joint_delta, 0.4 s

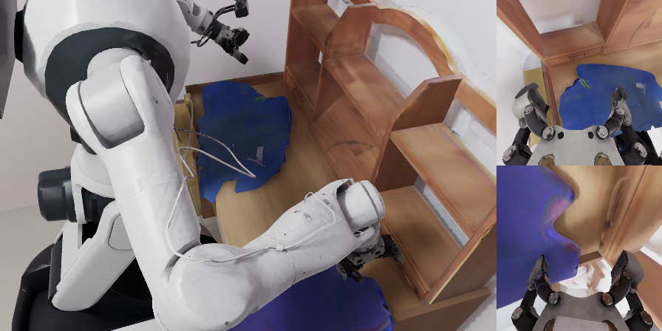R joints -60 -22 49 -101 -79 -46 41, 428 -386 74, 38 0 -93, 93 0 38, 120. L joints 109 -80 -122 -133 52 -29 -62, 356 347 210, 78 -21 -59, -26 -97 1, 120. Camera 49 -735 833, 19 68 -71, 96 -28 0

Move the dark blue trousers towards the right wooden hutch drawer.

R554493449525502503492499
